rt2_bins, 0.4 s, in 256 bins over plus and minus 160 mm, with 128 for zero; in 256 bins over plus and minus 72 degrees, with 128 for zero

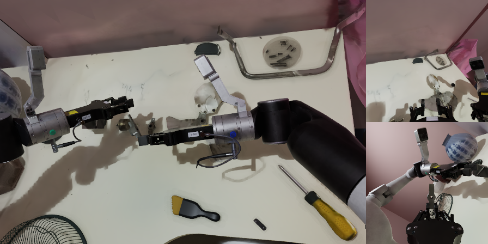R 324 62 200, -23 96 16, 43 25 -86, 12. L 426 156 162, 57 -60 -55, -43 -80 43, 30. Camera 156 -195 700, 36 32 -87, 13 -95 -29

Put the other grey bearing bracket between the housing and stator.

0 128 128 128 128 128 128 255 72 115 150 73 121 142 109
